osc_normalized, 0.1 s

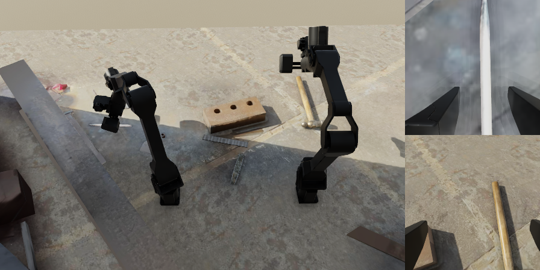R 356 -232 277, 76 0 -66, -2 -100 -1, 86. L 337 482 17, 1 42 -91, 100 -6 -2, 40. Camera -685 114 1097, 66 0 -75, -1 -100 -1

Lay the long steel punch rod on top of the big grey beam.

[0.000, 0.000, 0.000, 0.000, 0.000, 0.000, -1.00, 0.000, 0.003, 0.002, 0.002, -0.004, -0.002, 0.07]
